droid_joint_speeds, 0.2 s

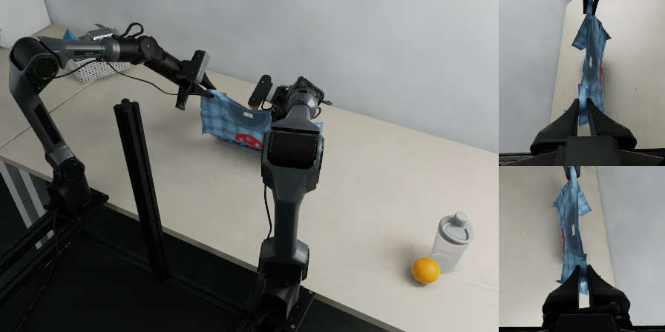R joints 12 84 -61 32 33 -96, 355 -107 225, 52 48 -71, 83 -9 55, 12. L joints -21 85 -58 -38 30 99, 352 100 223, 53 -50 -69, -83 -12 -54, 12. Camera -550 -531 955, 64 36 -67, 49 -87 0

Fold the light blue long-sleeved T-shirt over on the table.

[0.06, -0.11, 0.39, 0.15, -0.10, -0.12, 1.00, -0.02, -0.06, 0.31, -0.20, 0.04, 0.17, 1.00]
